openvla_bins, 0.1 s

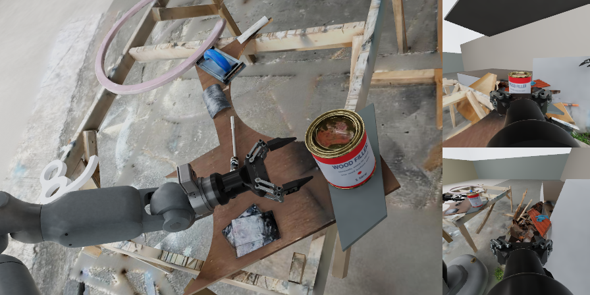R 593 290 190, 31 -35 88, 89 -22 -40, 101. L 164 18 721, 92 -37 -17, 17 73 -66, 101. Camera 706, -46 -52 -71

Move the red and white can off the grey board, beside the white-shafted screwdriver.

128 128 128 128 128 128 255 129 128 128 128 128 128 255
